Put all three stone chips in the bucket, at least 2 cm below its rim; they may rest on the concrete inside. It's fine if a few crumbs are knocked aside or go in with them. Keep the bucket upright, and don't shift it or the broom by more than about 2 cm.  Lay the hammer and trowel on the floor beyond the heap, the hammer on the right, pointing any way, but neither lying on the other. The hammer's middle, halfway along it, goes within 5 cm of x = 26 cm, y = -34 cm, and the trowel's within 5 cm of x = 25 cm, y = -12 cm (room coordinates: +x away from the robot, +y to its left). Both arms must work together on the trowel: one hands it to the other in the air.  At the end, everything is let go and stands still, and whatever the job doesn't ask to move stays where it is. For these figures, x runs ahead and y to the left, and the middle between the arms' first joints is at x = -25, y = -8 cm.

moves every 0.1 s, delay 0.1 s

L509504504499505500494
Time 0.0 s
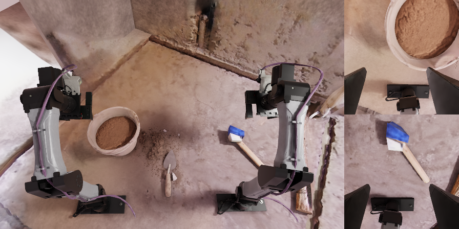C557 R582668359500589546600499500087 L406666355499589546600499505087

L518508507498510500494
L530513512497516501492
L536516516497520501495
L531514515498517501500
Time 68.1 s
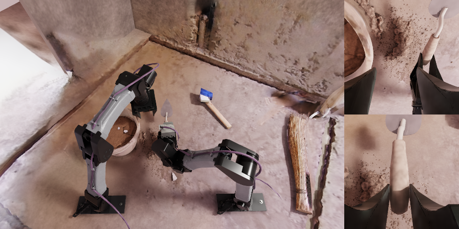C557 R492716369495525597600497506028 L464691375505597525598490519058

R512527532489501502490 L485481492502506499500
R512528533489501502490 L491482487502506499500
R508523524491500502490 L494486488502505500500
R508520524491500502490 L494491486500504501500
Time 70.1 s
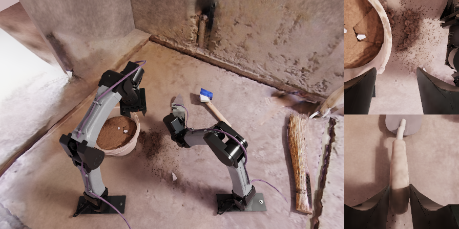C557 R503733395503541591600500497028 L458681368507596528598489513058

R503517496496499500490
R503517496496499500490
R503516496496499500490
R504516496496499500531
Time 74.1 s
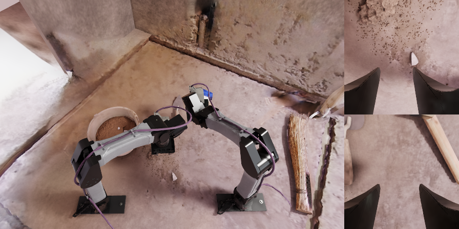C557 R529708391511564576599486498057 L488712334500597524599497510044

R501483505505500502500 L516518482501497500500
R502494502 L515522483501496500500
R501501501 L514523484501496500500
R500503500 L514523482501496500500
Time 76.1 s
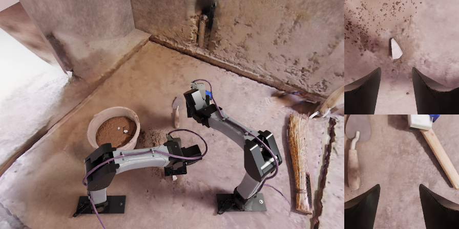C557 R529704392509561578599488498057 L499728319499597525599498512044

L500502501
hold
hold
hold
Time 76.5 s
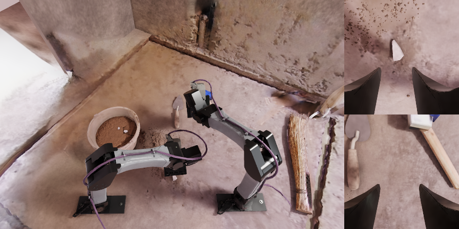C557 R529704392509561578599488498057 L499729319498597525599498513044

hold
L501508501
L501517501
L498524500
L495524499
L495519499
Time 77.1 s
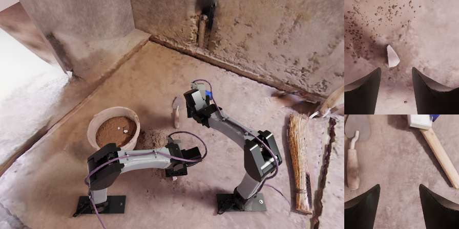C557 R529704392510561578599488498057 L500735320500597526599497513044

L496514500
L497511500
L497511500
L496511500
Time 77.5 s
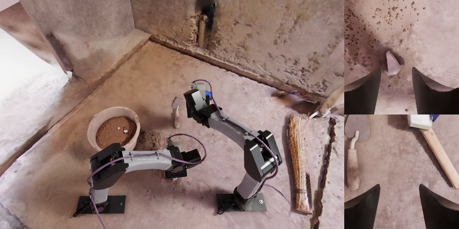C557 R529704392510561578599488498057 L500739320500597526599497513044

L496510499
L496509499
L497508500
L496506500
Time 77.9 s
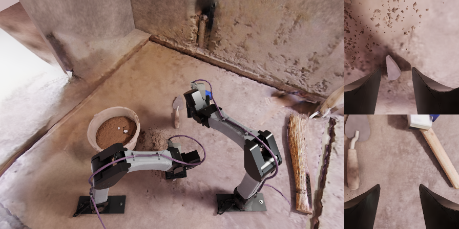C557 R529704392510561578599488498057 L500741320500597526599497513044

L496504500
L496503500
L496503500
L496503500
L496503500
L496503500500500501492
L496503500500500501492
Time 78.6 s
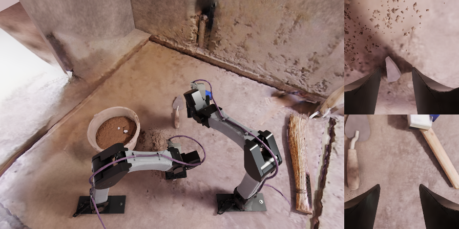C557 R529704392510561578599488498057 L500742320500597526599497513042

L497503500499500501484
L497503499499500501484
L497503499499500501484
L497503499499500501484
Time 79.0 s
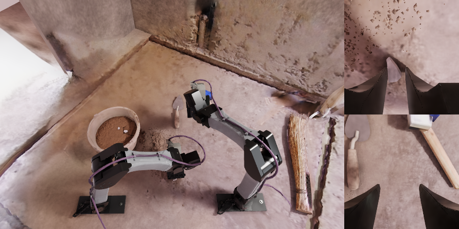C557 R529704392510561578599488498057 L500742320500596526599497513021

L497503499499500501487
L497503498499500501487
L497503498499500501492
L497503499499500501492
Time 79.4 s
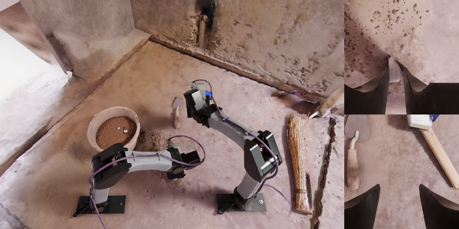C557 R529704392510561578599488498057 L500742320500596526599497513019

L497503499499500501492
L497503498
L497503498
L497503498
L497503498
L497503498
L497503499
L497503499
L497503498
L497503498
L497503498
L497503498
L497503498
L500493500499500499490
L502483501500500498490
L500468504500500496490
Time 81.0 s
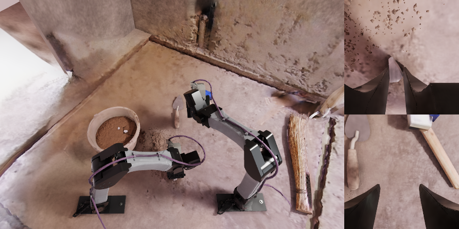C557 R529704392510561578599488498057 L500742320500596526599497513019

L500453508501501494490
L490439517501501493490
L481431526501501492490
L469434529501502493490
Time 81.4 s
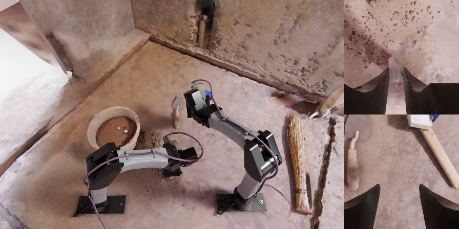C557 R529704392510561578599488498057 L492731323496597525599500515019

L463440528500503495490
L459444525500504496490
L457446524500505496490
L458443524501506495490
